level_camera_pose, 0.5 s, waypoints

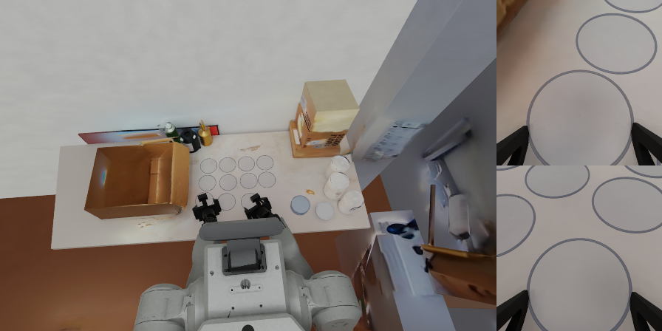R 11 1289 443, -46 60 65, 83 3 56, 87. L -232 1289 448, -29 61 74, 93 2 36, 86. Camera 1302, -1 89 46, 100 1 0
R503822361454560565583503556087 L442822362471561574593502536086

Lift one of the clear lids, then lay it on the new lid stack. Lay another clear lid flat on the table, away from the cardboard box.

R520808358458560568586502551083 L461816356497560580600502503083
